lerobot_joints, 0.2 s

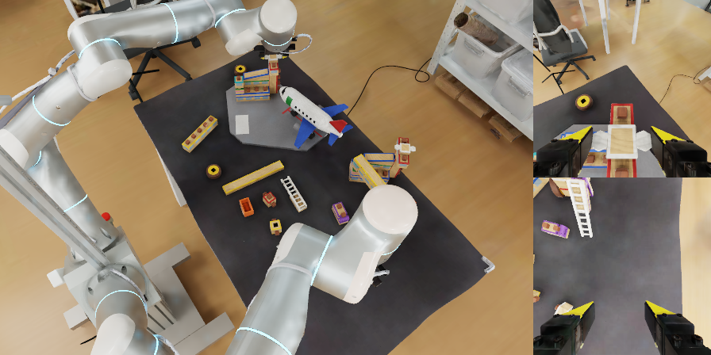R joints 16 -6 -3 113 -43 11 30, 544 -465 217, 0 0 -100, 0 -100 0, 57. L joints -35 -75 67 54 10 30 -67, 827 299 192, 26 43 -87, 86 -51 1, 63. Camera 181 -611 1260, 28 41 -87, 83 -56 0
{"right_j1.pos": 16.2, "right_j2.pos": -5.9, "right_j3.pos": -3.4, "right_j4.pos": 112.6, "right_j5.pos": -43.3, "right_j6.pos": 10.7, "right_j7.pos": 29.6, "right_grip.pos": 68, "left_j1.pos": -34.9, "left_j2.pos": -75.0, "left_j3.pos": 66.9, "left_j4.pos": 54.1, "left_j5.pos": 9.6, "left_j6.pos": 30.1, "left_j7.pos": -67.1, "left_grip.pos": 74}

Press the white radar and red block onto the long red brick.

{"right_j1.pos": 16.2, "right_j2.pos": -5.9, "right_j3.pos": -3.4, "right_j4.pos": 112.6, "right_j5.pos": -43.3, "right_j6.pos": 10.7, "right_j7.pos": 29.6, "right_grip.pos": 69, "left_j1.pos": -34.8, "left_j2.pos": -75.1, "left_j3.pos": 66.8, "left_j4.pos": 54.4, "left_j5.pos": 9.7, "left_j6.pos": 30.6, "left_j7.pos": -67.3, "left_grip.pos": 27}
